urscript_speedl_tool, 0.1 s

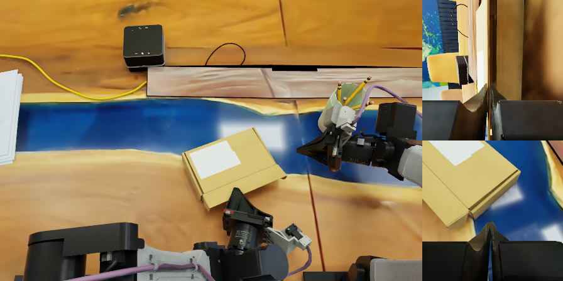R 216 627 303, -88 33 33, 34 -2 94, 0. L 67 657 207, 29 29 91, 9 94 -33, 2. Camera 729, 1 89 46, 100 -1 0

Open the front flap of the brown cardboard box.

speedl(in_tool([-0.006, -0.004, 0.020, 0.03, 0.02, -0.03]), a=5) # right
rq_move(255) # right
speedl(in_tool([0.016, -0.143, -0.014, -0.39, 0.03, -0.31]), a=5) # left
rq_move(255) # left
